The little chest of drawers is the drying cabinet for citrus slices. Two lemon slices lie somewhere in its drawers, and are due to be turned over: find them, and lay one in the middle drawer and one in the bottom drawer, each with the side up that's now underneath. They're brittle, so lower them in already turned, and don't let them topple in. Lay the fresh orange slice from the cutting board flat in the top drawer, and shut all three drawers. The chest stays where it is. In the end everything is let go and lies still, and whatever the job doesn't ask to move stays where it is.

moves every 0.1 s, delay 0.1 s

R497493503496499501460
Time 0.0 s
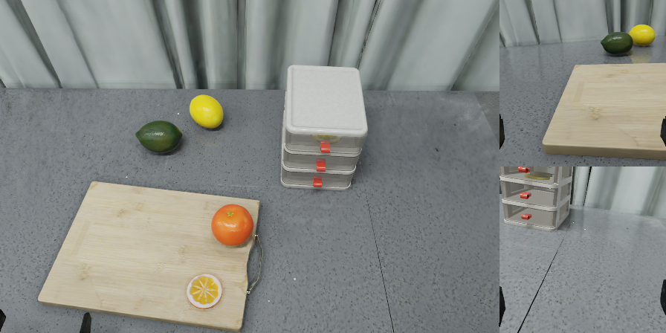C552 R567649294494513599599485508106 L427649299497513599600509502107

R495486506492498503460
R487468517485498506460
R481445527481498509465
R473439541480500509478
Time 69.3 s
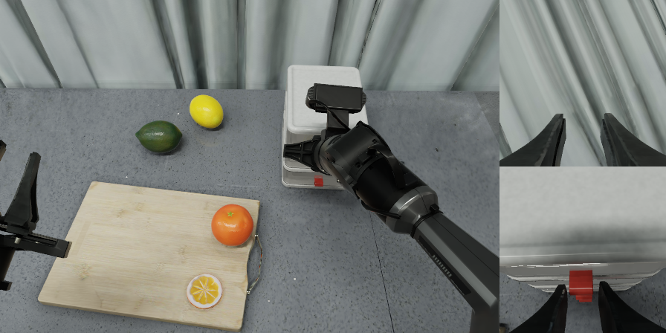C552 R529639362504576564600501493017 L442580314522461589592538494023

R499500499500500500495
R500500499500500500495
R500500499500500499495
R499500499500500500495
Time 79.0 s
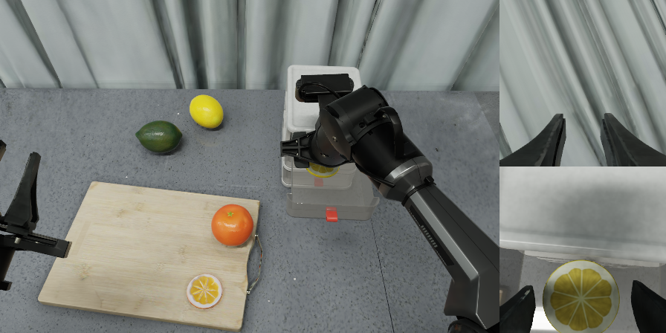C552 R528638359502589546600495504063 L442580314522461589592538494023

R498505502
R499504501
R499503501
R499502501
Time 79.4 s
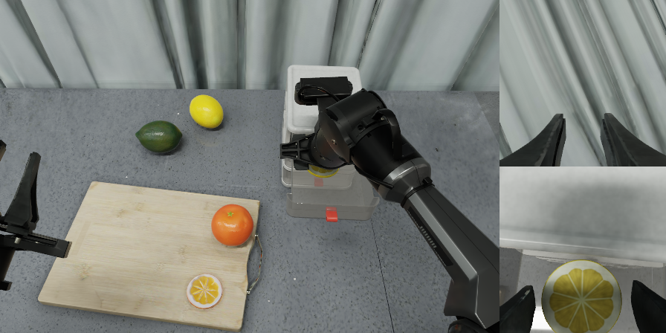C552 R528639359502589546600495505063 L442580314522461589592538494023

R499501501
R499501501
hold
hold
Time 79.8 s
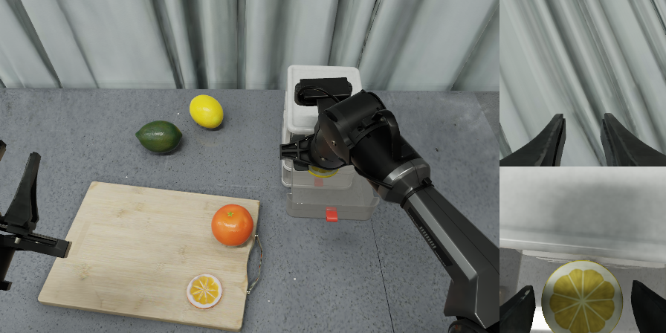C552 R528640359502589546600495505063 L442580314522461589592538494023

R499501501
R498502501
R499502501
hold
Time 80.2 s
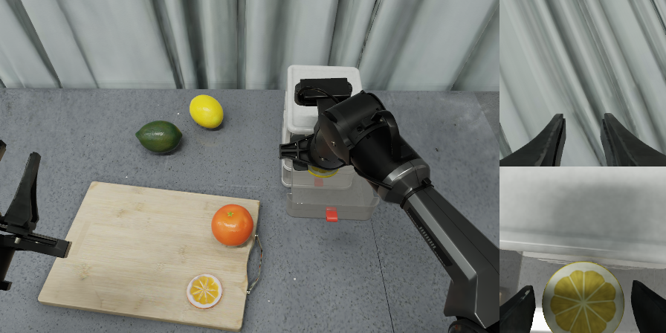C552 R527640359502588547600496504063 L442580314522461589592538494023

R499501500500499499495
R499501500500499499495
R499501500500499499492
R500501500500500499492
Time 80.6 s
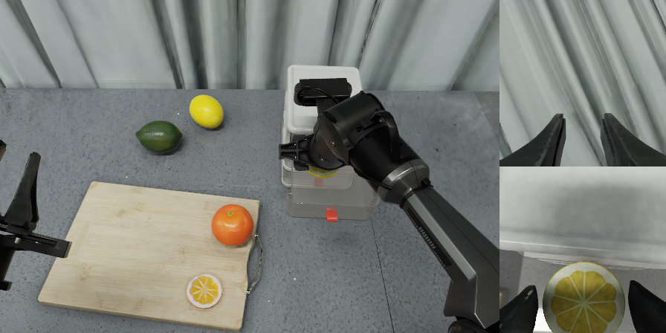C552 R527640359502588547600496504058 L442580314522461589592538494023

R500501500500500499492
R500501500500500500495
R500501500500500500495
R500502500500500500506
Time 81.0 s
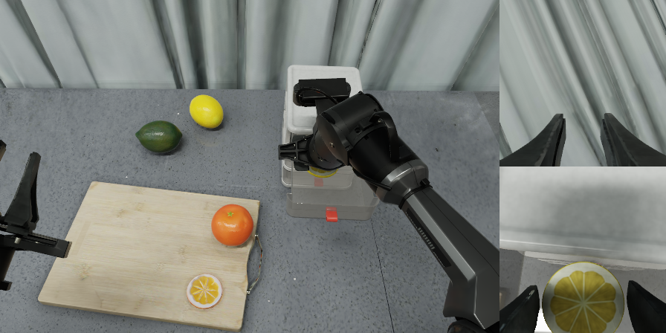C552 R527640359502588547600495505057 L442580314522461589592538494023

R500501500
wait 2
R500498497
R500496494
R500486486500501500500
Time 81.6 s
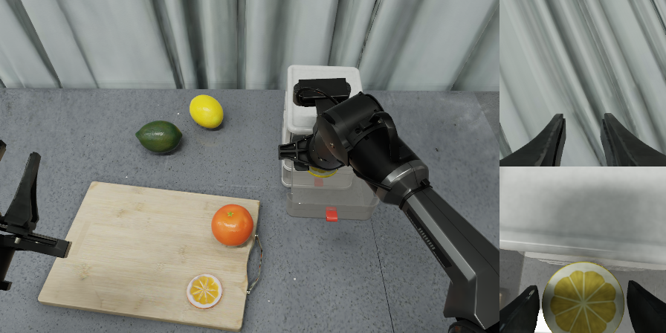C552 R527640359502588548600495505057 L442580314522461589592538494023

R500477479501502500500
R501458469508505500500
R502443463515507499500
R501448457516495495500
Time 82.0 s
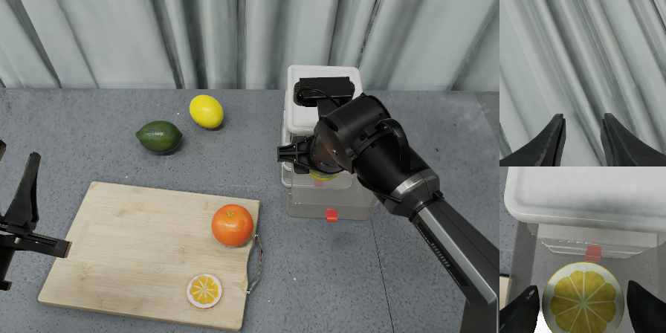C552 R526632352503586551600495502057 L442580314522461589592538494023

R500460454514481491500
R499475458511471487500 L507503503500503501500
R496483464511466486500 L515506505499506503500
R493489470512465486500 L533514510498513507500
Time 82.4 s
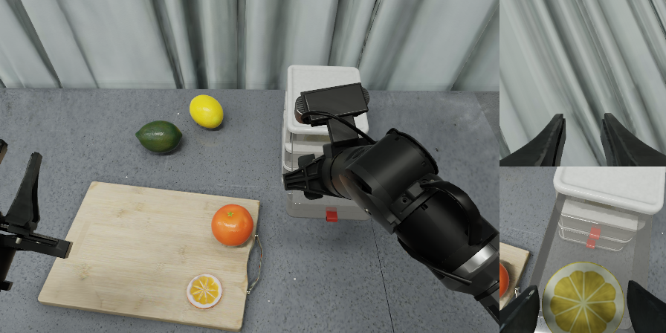C552 R526618335496576565596484525057 L444580315525460588592538491023

R490493473511464486500 L548522514496519510500
R488496475511464486500 L560528511496523513500
R487496476511464486500 L566531507496525514500
R486497476511464487500 L567532499497526513500
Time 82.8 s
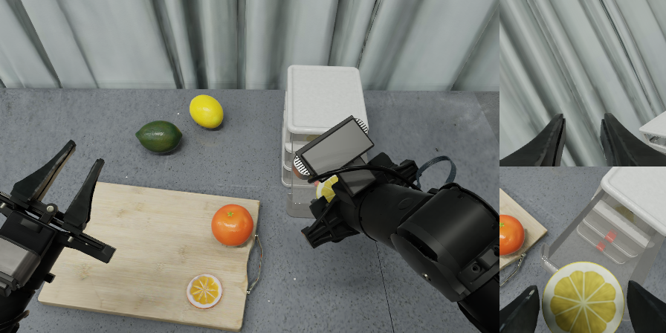C552 R526615326483571569578468553057 L459586318546468583584547472023

R486497476510463488500 L566533493498526513500
R486497477510464488500 L564532485499527511500
R485497477510464488500 L562532479499527510500
R485497477510465489500 L558531473499526509500
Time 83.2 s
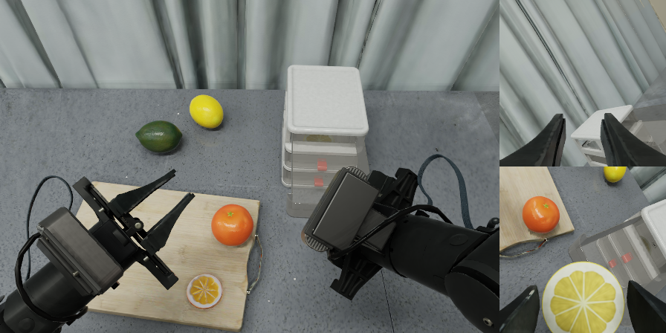C552 R524613316465567565545451575057 L481599317573480565563556446023

R485498477509465489500 L554529468499526508500
R485500480507470491500 L544525469499522507500
R486501483504474492500 L535520471500519505500
R487502490501482496500 L523511479501513502500
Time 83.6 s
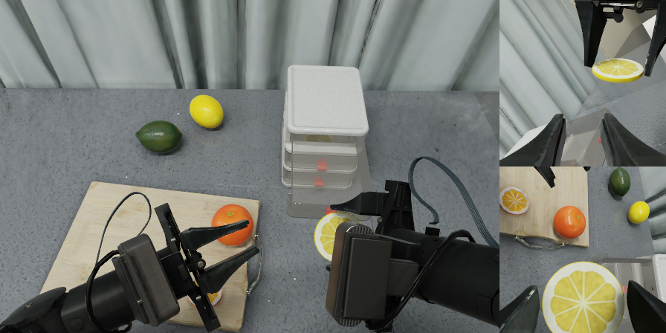C552 R523611308452565558508437577057 L499611307590491542539559429023

R488503495499487498500 L515504485501509501500
R488501500498493501500 L507497491501504499500
R489501502497496502500 L502493495
R489501504496498503500 L499491497
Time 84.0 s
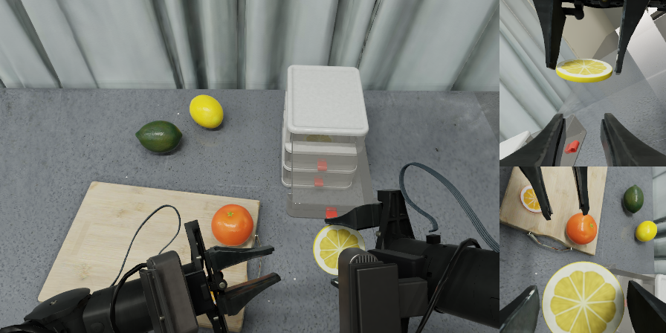C552 R522611305448567554494435575057 L505615303595495532529560425023

R489501504496499503500 L498491498
R489501504496499504500 L498491498
R489501505496499504500 L498490498
R490502505496500503500 L498491499
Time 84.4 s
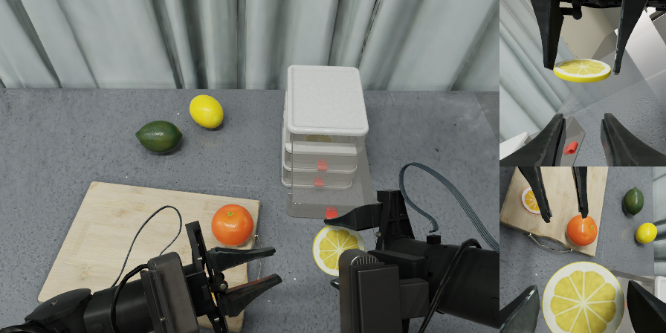C552 R521611305447566553494435576057 L505615302595495532528560425023

R493502505 L498492499
R496501503 L498493499
R498500501 L499494499
L499497499
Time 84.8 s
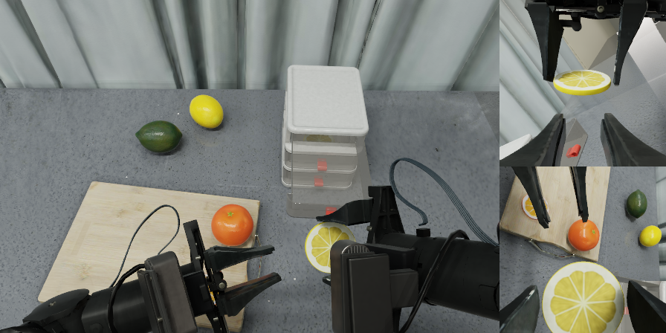C552 R520611306446567551494437577057 L504614302594493532530560426023

hold
hold
hold
hold
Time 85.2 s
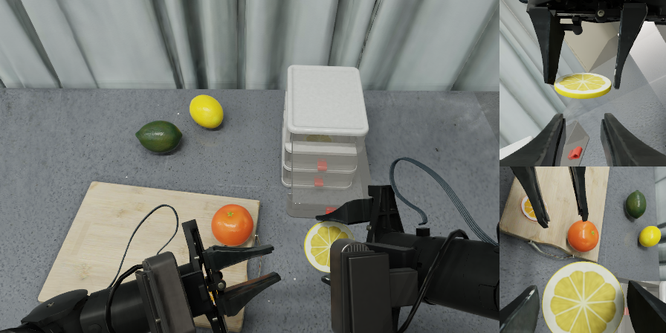C552 R520611306446567551495437578057 L504613302594492532530560426023

L501500501506499502509
L501500501513499505509
L503499501528497510505
L504499501541495514500
L506500502551494517500
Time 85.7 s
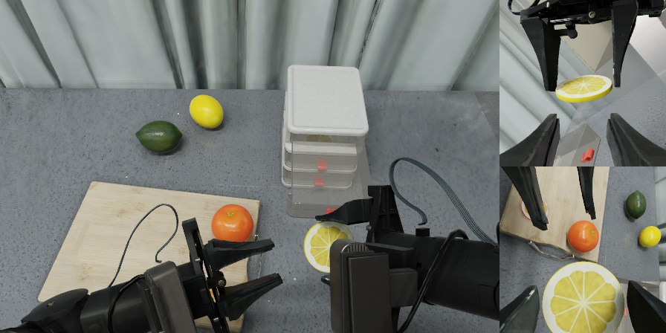C552 R519611306446567551495437578057 L505612302595491531527575440031

L506502504554493519500
L506503505555492520500
L507505505555492520500
L507506506554492520500
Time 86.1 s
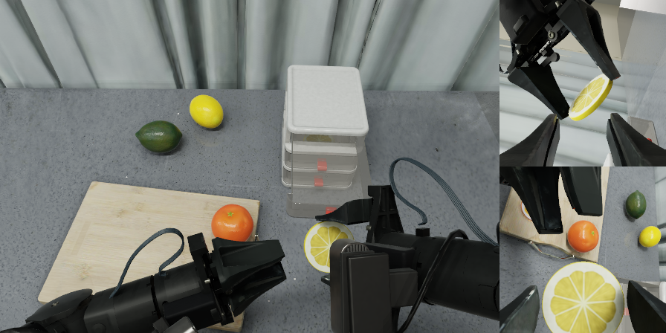C552 R519611306446567551495437578057 L507610301595487529511599508031

L507506506552492519500
L505506506540494515500
L504506506528495512500
L503506505514497507500
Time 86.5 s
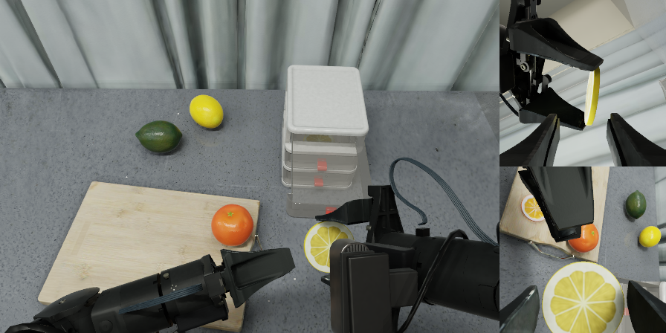C552 R519611306446567551495437578057 L508610301595487528496585553031

L502506504505498504500
L502507504
L502507504
L502508504
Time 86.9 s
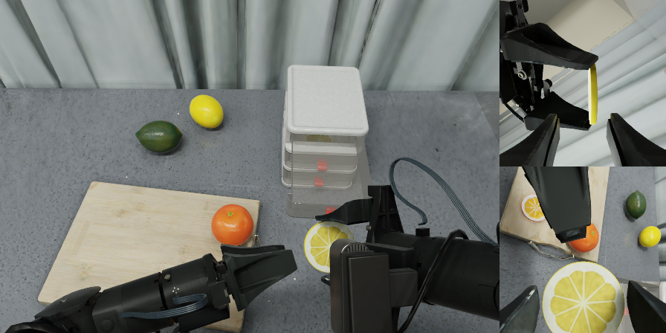C552 R519611306446567551495437578057 L508609301595487528493578562031

L502508504
L501506504
L500504502
hold
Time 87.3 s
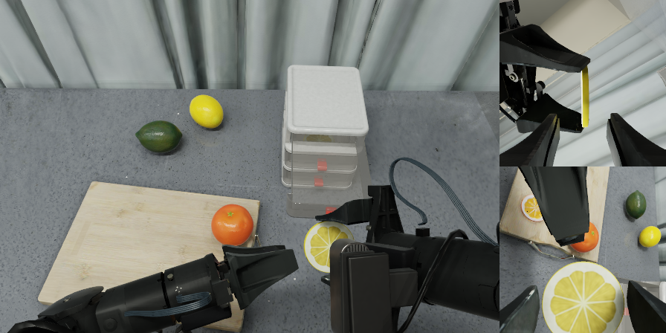C552 R519611306446567551495437578057 L509611302595489529491579560031

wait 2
L504500502
L509500503
L515498505
L520496506
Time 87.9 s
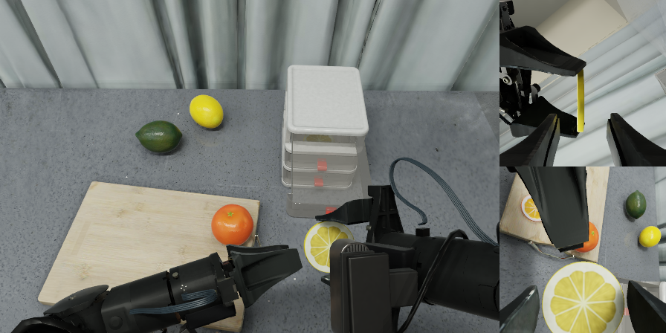C552 R519611306446567551495437578057 L510612303595490529491580559031

L517495505
L513495503
L506495501
L503495499
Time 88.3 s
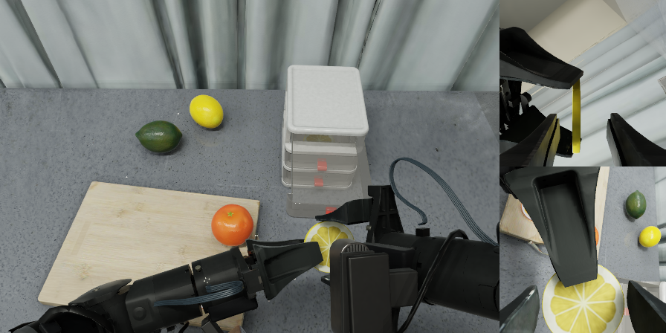C552 R519611306446567551495437578057 L516612305595490529490581558031

L501495498
L500495497
L500494497503501499495
L500494497503501499495
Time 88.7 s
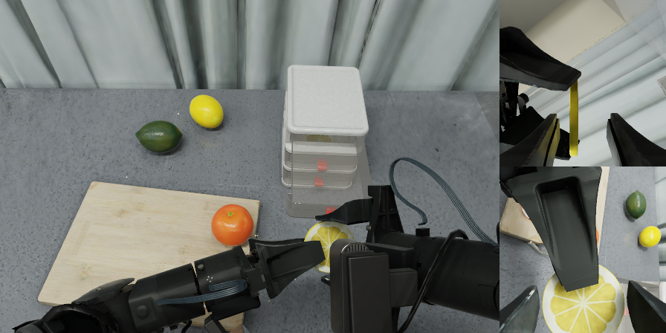C552 R519611306446567551495437578057 L516612305595491529490581558030

L500495497502501499492
L500495497502501499492
L500496497501501499492
L500496497501501499492
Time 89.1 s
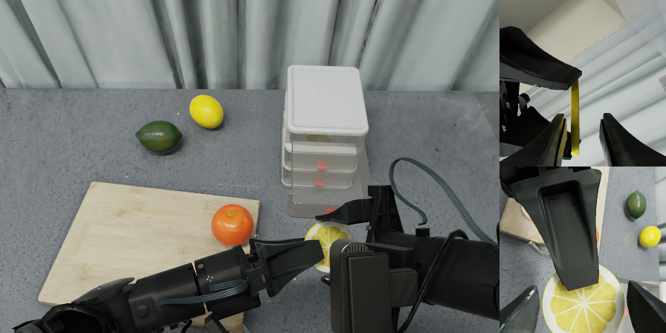C552 R519611306446567551495437578057 L516612305595490529490580559020

L500497497501501499492
L500497498501501500493
L500498499501500500495
L500499499500500500495
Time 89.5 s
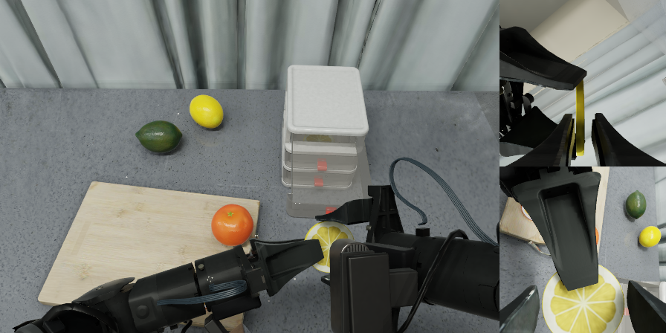C552 R519611306446567551495437578057 L516611305595489529491580560009

L499500500500500500495
L499501501500500500495
L499501501500500500495
L499501500500500500495
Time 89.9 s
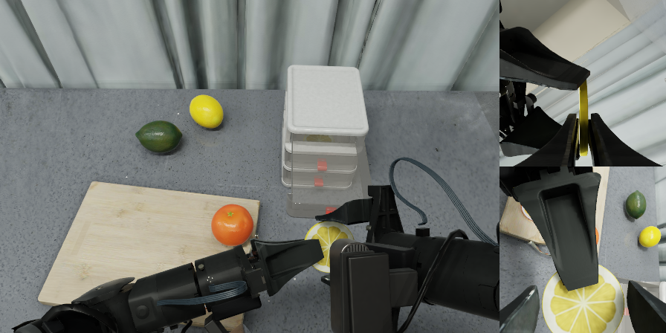C552 R519611306446567551495437578057 L516611304595489528491579560005

L499501500500500500506
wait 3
R500500500500500500523
R500500500500500500523
R500500500500500500513
hold
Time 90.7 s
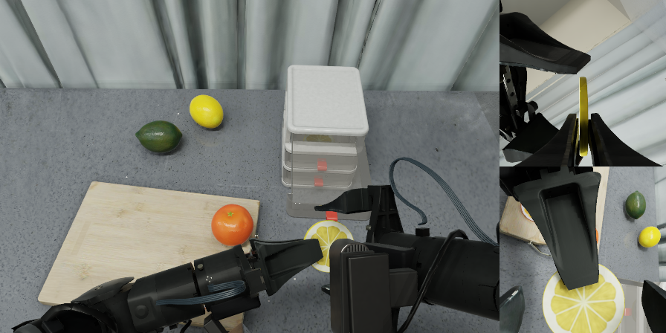C552 R519611306446567551495437577078 L516611304595489528492579560005

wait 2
R505495496 L493501498
R510490492 L485502495
R500492493494508502496 L469499497495497497500
R487497494488515505500 L458495500489495494500
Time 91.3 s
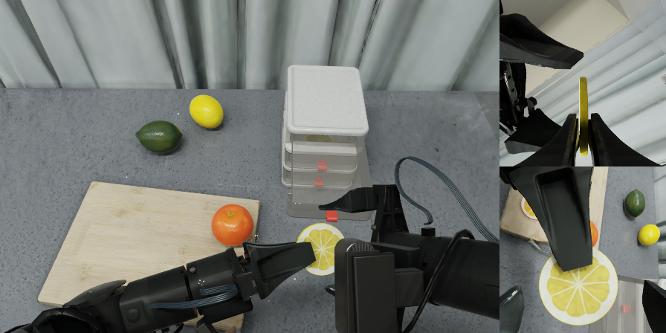C552 R520610305446567551496437578078 L513611304595489529491579560005

R472508502482524508500 L456487511481492488500
R464519511479528507500 L460482519475489484500
R458528517479530507500 L462480524472488480500
R456533519480531508500 L460481526470487478500
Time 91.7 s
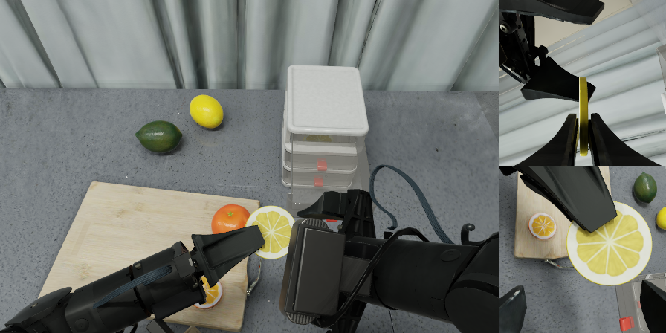C552 R510613304453573549520455587076 L499605306590483540497589545005

R456540519482530508500 L457483527470487476500
R457545519484529508500 L456484527470487475500
R460547518486526507500 L456485524471488474500
R462547517488524507500 L456486522472489472500
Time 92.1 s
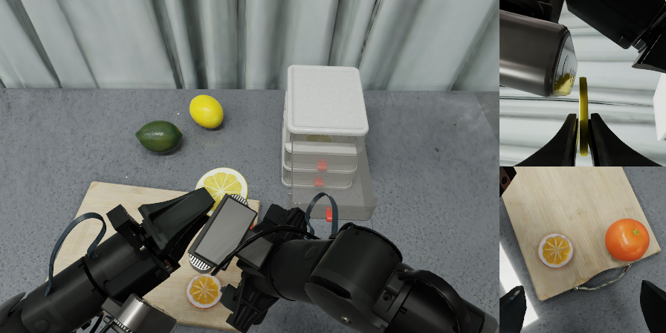C552 R494629309461581545552479583076 L485598313578477558516597517005

R472548513489520503500 L455476514476491467500
R482552509488517499500 L455462507482492462500
R496550505488513494500 L455449500487493458500
R505543503490511492500 L456445496490494457500
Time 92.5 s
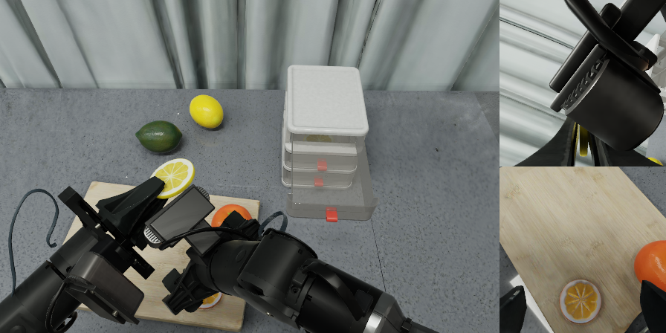C552 R480640314461581544570495572076 L470598320561479577541591492005

R506517502497504495500 L460464496489497461500
R506495501 L458481501485496464500
R507488501504500499500 L458489503485496465500
R507487501504500499500 L459492502485496465500
